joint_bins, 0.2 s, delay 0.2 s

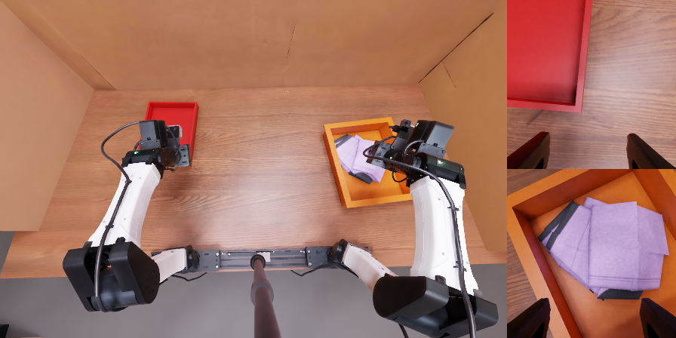R joints -22 74 64 -48 -2 -1, 306 -372 216, 51 -18 -84, -35 -94 -1, 57. L joints 6 85 60 -38 3 3, 352 279 145, 46 -1 -89, 4 -100 2, 49. Camera 63 32 796, 33 -1 -94, -2 -100 0

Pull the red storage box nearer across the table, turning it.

126 145 148 113 129 131 143 127 164 167 98 126 131 149
